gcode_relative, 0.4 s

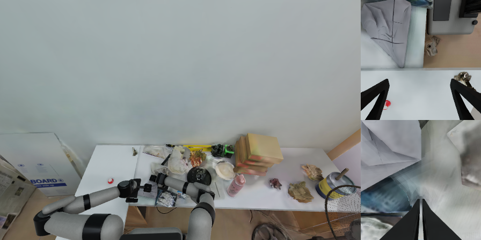R 396 0 17, 10 1 -100, 94 -34 9, 4. L 295 174 162, -3 -1 -100, -100 1 3, 89. Camera -54 -70 1204, 69 -4 -72, -3 -100 3

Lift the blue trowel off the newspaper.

T1 G91 G1 X-12.2 Y3.2 Z2.2 A-0.1 B-0.5 C0.0 S3.3
